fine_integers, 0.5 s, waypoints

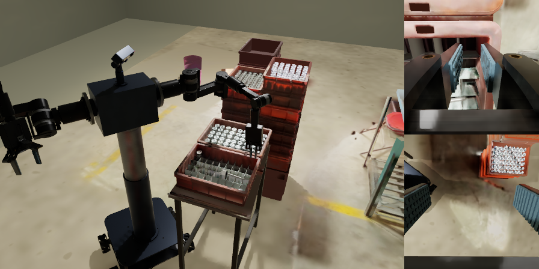R 354 -490 478, 32 2 -95, 61 -77 19, 84. L 412 620 155, 6 4 -100, 79 61 7, 21. Base. Head 45 42. Camera 1498 -350 1279, -72 41 -56, 50 87 0
35400,-48971,47799,28298,10321,4722,8440,41220,62041,15525,13717,27898,1015,2096,0,0,0,7860,7336

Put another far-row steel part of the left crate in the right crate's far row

35405,-48968,47800,28301,10321,4704,8440,35154,69574,12946,13727,27982,673,2246,1,1,55,7865,7331
